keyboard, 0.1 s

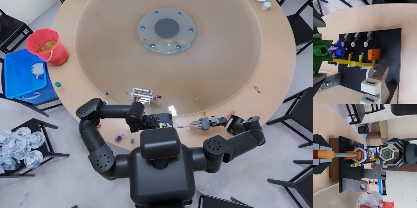R 237 1147 232, -96 25 -10, -10 0 100, 14. L 3 1062 203, 44 90 5, -14 1 99, 83. Camera 1258, -2 94 33, 100 2 0

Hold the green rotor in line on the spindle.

R> x14 L> d1 f4 s1 e1 x41
